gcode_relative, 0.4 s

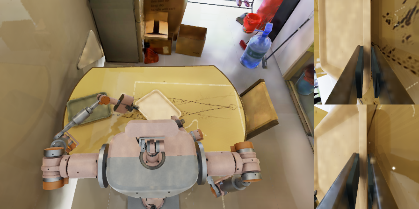R 414 -158 29, 73 14 -67, -56 -44 -70, 8. L 524 108 31, 12 -75 -65, -43 55 -71, 8. Camera -193 -1 1250, 52 -3 -85, -2 -100 2

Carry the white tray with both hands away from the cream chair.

T1 G91 G1 X-2.2 Y2.0 Z-5.1 A0.1 B0.1 C-0.2 S0.0
T2 G91 G1 X-0.2 Y1.0 Z-5.2 A0.0 B-0.2 C-0.7 S0.0
